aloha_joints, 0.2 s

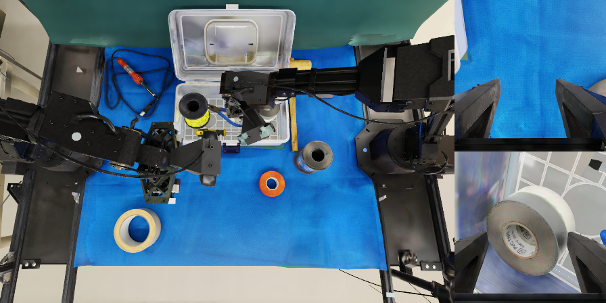R joints -11 33 -7 -12 92 -115, 123 -96 56, 11 -50 -86, -23 83 -51, 62. L joints -12 -4 18 1 70 -13, -71 123 175, 0 -11 -99, -100 0 0, 39. Camera -139 10 680, 21 0 -98, 1 -100 0
[-0.212, -0.078, 0.310, 0.020, 1.224, -0.223, 0.63, -0.196, 0.582, -0.130, -0.202, 1.611, -1.999, 0.98]

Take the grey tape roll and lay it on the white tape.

[-0.212, -0.078, 0.310, 0.020, 1.224, -0.223, 0.63, -0.196, 0.571, -0.176, -0.202, 1.658, -2.004, 1.00]
